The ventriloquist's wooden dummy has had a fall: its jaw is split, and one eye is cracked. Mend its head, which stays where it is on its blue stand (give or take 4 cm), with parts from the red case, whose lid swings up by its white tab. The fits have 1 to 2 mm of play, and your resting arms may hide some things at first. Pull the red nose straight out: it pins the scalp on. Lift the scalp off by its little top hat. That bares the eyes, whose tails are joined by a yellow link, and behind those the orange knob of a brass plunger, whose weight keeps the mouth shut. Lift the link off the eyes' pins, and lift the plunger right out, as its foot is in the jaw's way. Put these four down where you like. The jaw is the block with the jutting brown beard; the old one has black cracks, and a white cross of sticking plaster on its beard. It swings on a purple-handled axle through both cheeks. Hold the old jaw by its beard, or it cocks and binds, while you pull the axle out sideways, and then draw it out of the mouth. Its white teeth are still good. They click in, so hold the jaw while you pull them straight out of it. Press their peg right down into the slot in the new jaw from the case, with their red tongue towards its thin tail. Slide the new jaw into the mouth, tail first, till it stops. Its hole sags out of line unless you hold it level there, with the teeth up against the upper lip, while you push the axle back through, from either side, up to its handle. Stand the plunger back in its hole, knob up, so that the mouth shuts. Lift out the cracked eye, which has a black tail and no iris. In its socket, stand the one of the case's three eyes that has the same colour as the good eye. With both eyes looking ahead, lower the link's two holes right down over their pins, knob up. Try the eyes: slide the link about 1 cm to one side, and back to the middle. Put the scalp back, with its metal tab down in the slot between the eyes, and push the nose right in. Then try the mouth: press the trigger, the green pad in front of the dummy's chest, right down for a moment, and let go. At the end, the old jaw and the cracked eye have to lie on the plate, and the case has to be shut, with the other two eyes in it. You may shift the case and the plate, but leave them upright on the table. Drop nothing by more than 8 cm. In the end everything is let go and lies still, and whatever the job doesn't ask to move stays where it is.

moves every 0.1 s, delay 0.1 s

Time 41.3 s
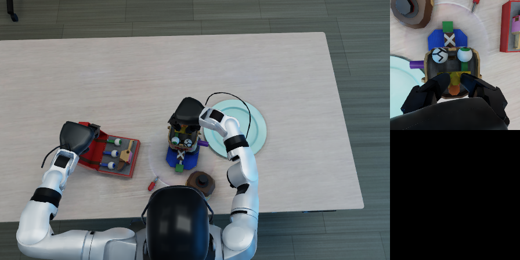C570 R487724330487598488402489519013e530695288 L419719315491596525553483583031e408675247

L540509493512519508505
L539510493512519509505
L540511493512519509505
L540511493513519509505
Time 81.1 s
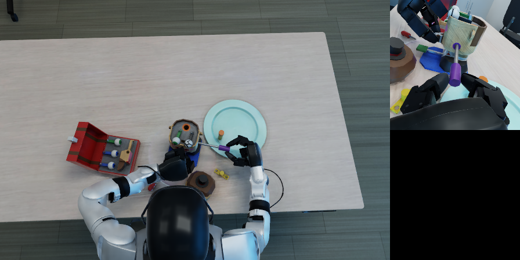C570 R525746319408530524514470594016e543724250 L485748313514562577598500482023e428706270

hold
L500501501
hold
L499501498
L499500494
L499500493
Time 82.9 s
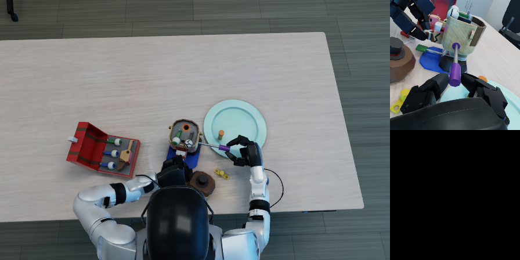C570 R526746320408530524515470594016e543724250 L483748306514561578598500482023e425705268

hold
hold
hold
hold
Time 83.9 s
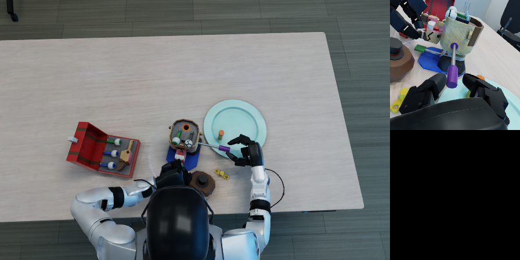C570 R529745319408530525516470594025e544724250 L481749300513563577599500484023e422705265

R518492491499495498507 L495499460
R508485489499490495508 L491495465498504501490
R499481486498486493507 L487491471495508502490e486478499
R487478487498484492513 L480483480491511504490e483462503
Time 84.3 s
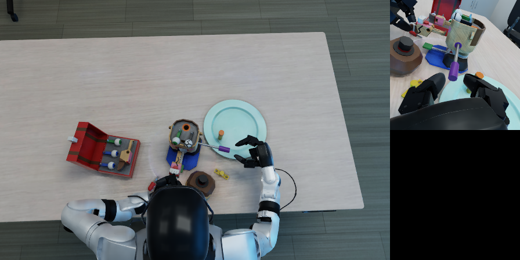C570 R533740316408536516504470595027e548721248 L477747289513563576598502481023e417701261

R481479489497483492513 L475480484486513504490
R482486491497487493511 L478486487486510504490
R479488491497487493515 L484483489485510504490
R475488491496485492514 L483477492485512505490
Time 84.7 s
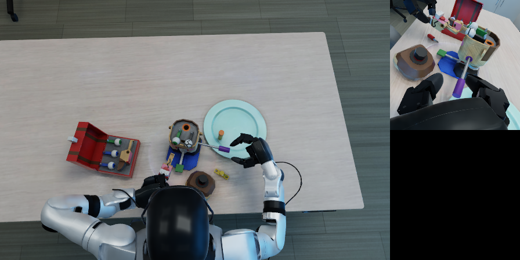C570 R527732313410544500486471595035e552719248 L469739287519572567595504468023e412686260

R480491493497487493511 L485481494487509504490
R478491493497486492515 L500484492486509503490
R474491492497484490513 L511481496486509504490
R470490492497483489511 L522479500485510506490
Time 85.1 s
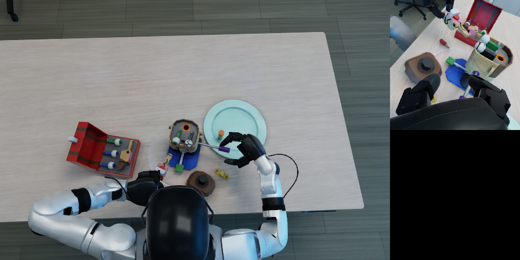C570 R518727311416552483466475591044e553717251 L467730288522580555590505457023e412676261

R469493491496483489508 L529484499483510506490
R478497493496488492507 L524491498486508505490
R476498493496487491506 L513494501491503504490
R472498493496485490506 L507494502494502503490
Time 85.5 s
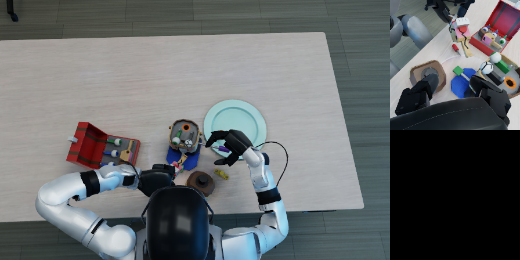C570 R509724309427559467448482583047e553714258 L476725288523589540584502446023e416673268

R467497493496482488506 L506494502495502502490
R470500493496484489505 L504495502496501502490
R478502494496488492505 L502497502
R482503495497490493505 L501498503
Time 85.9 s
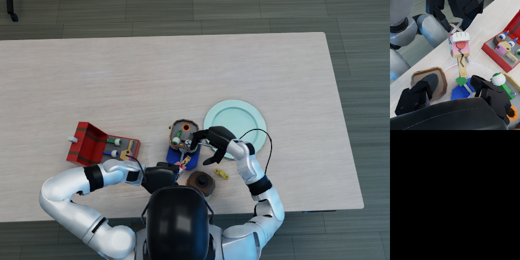C570 R498722307443567452430491571048e550712266 L478723287523591535582501443023e418672270

R484502496497492494505 L501498503
R485501497498493494505 L501498503
R488501497498494495505 L501499503499500500490
R491500498498495496505 L501499503
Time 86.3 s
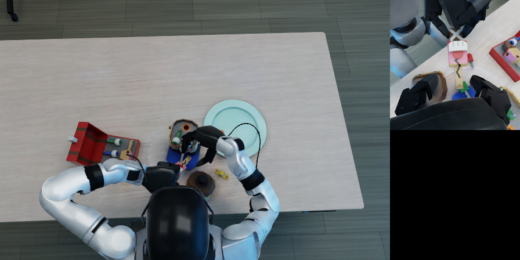C570 R493722306452569446423497564048e547711270 L478722287522591535582501443023e418672270

R495501499499497498505 L501499503
R495499499499497498505 L501498502
R494498499499497498505 L501499502
R492496499499496497505
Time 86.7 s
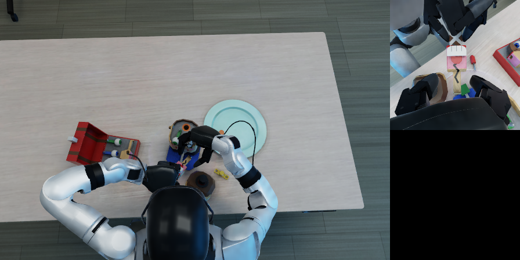C570 R491722305456570443420499560048e545710273 L478722288522591534582501443023e418672271

R493497499499496497505 L500499501
R495498499499497498505
R498500500500499499505
R499500501500500500505
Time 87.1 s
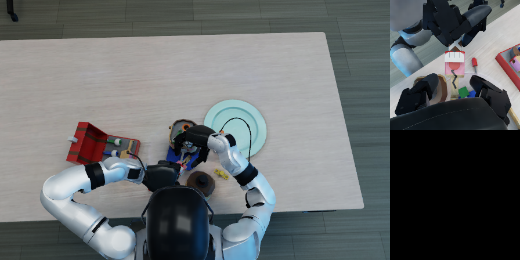C570 R489721304460570441418502557048e544709274 L478722288522591534582501443023e418672271

R499500501500500500505
R499500501500500500505
R498502498501501500505
R497504495501501499505
R495507492501501499505
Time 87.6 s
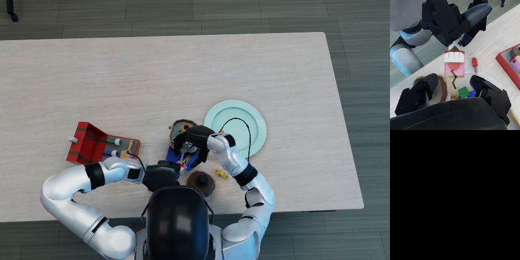C570 R489722303460571441418502558048e544710274 L478722288522591534582501443023e418672271

R494509492501501500505
R494509493500500500505
R494507495500500500505
R495506496500500500505
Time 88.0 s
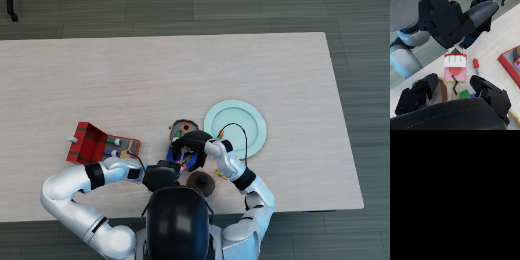C570 R487724301461571442418502558048e544712272 L478722288522591534582501443023e418672271

R496507495500501500505
R497505496500501500505
R497504497501500500505
R497503498501500500505
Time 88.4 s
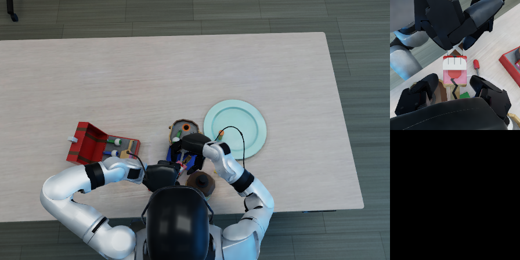C570 R486726300461571442419502558048e544713271 L478722288522591534582501443023e418672271

R498503498500500500460
R498501498500500500460
R499501499500500500462
R499501499500500500471
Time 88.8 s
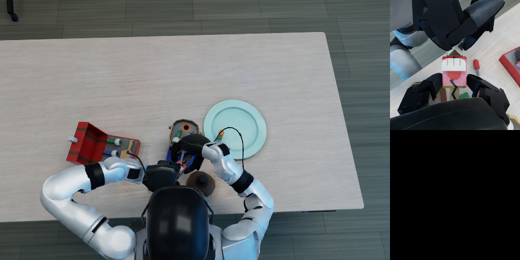C570 R486727299461572442419502558032e543713271 L478722288522591534582501443023e418672271

R499500499500500501471
R499500499500500501471
R500499500
R501498501
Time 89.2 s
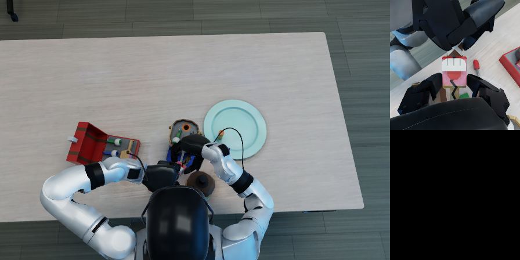C570 R486727299460571442419502558032e543713271 L478722288522591534582501443023e418672271

R501498501
R501498501
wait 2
L500500500500501501520
L500501500500501501520
L500501499500500501517
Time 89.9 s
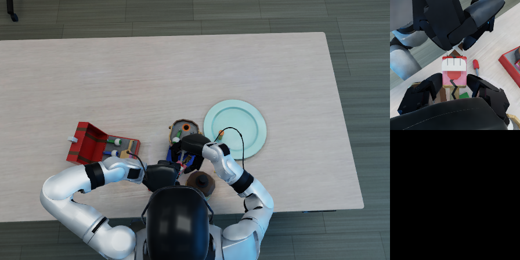C570 R486727299460571442419502558032e543713271 L478722289523591535582501443027e418672271

L500501498499500501512
L499501499499500500509
L500501499499501500507
L500501499500501500506
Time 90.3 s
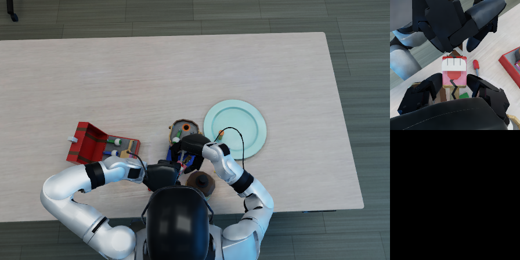C570 R486727299460571442419502558032e543713271 L478722288522591534582501443033e418672271

L500501499500500500506
L499500500500500500506
L495494495501500500505
L491488490501500501505
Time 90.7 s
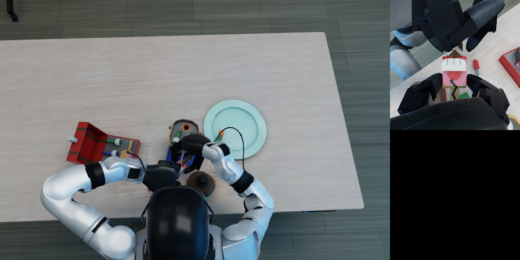C570 R486727299460571442419502558032e543713271 L478721288522591534583501444033e417671269

L490484485501497502511
L492484484500493503511
L491483483501488504517
L490482483502484506515
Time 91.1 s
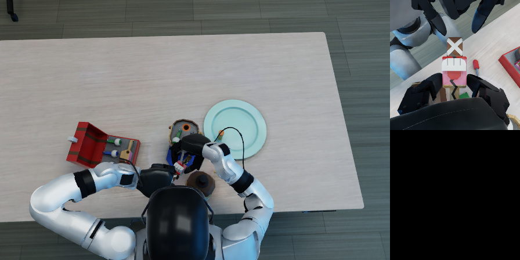C570 R486727299460571442419502558032e543713271 L473716284515591539587507451039e414667261

L487480487503481507519
L486480490502481507516
L484486500501481507515
L484492507501481507511
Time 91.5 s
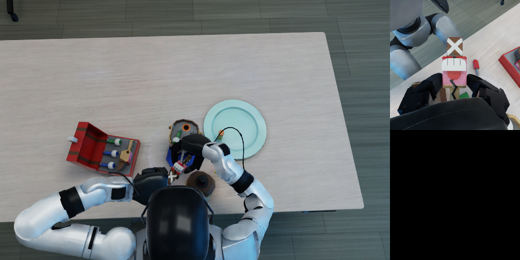C570 R486727299460571442419502558032e543713271 L467708282494589546596518477052e411664251

L484500516501480507509
L486504521502479507507
L487510523503479506506
L486514523503478507506
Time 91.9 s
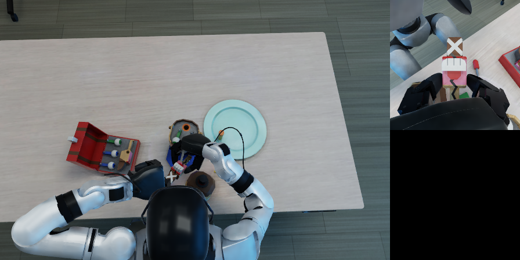C570 R486727299460571442419502558032e543713271 L463709288478587544597526497055e411664251

L485516523504478507505
L486517522505478508505
L485518521505478507505
L485518520506478507505
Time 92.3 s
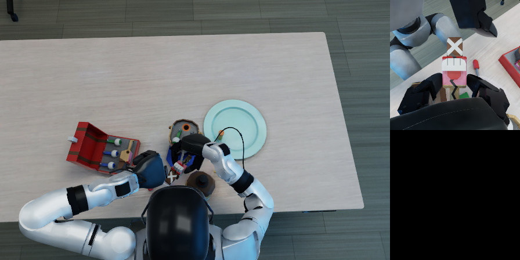C570 R486727299460571442419502558032e543713271 L459715295459583539591535522056e413667258

L485517520506478508505
L485517520507478508505e506524521
L484517519507478508505e507526518
L484515521508479507505
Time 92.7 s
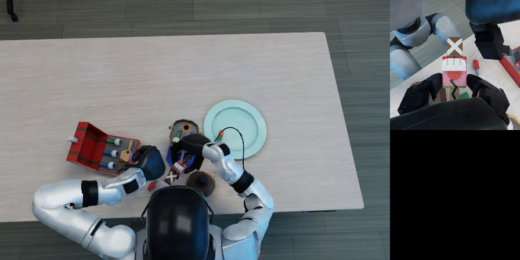C570 R486727299460571442419502558032e543713271 L453724299441576527578544545056e415674267

L485512523509480507505
L483515520507479508505
L482517518507479508505
L481517517507479509500
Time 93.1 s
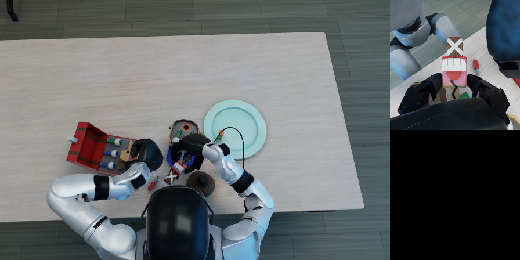C570 R486727299460571442419502558032e543713271 L448730306429568516560547565056e419682272

L481517517507479509500
L482516517507479508500
L483517516506479508500
L485516514506481508500
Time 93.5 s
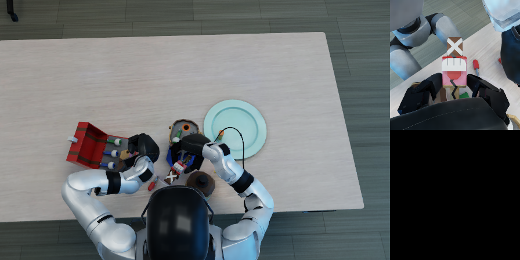C570 R486727299460571442419502558032e543713271 L443737310420560500537548580056e424690276

L488511511505486506500
L494509507505489506500
L500509505504490505500
L502508504504492504500
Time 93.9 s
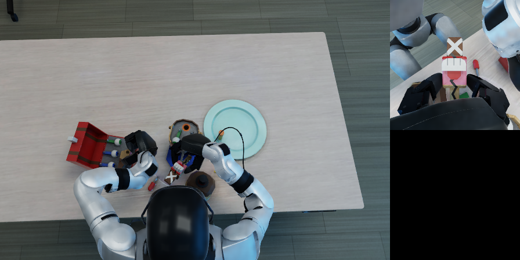C570 R486727299460571442419502558032e543713271 L442743312417555489521548585056e430695279

L501504502503494503500
L503501500503497503500
L506501499502499502500
L506501499
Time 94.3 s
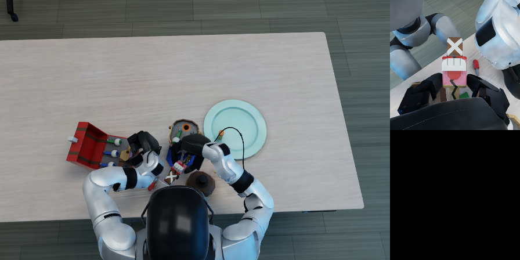C570 R486727299460571442419502558032e543713271 L443744312417553484514547587056e433698280

L506501499
L504500500
L502499502
L500499502
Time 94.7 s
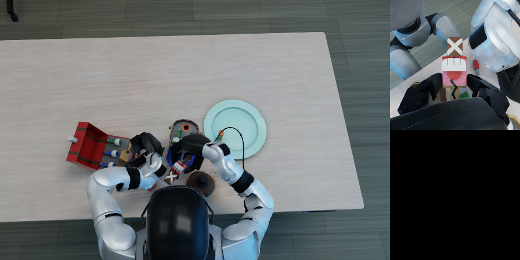C570 R486727299460571442419502558032e543713271 L445745312417553484513547587056e435699280

L500499502
L500499502
L500498502
L501498502
hold
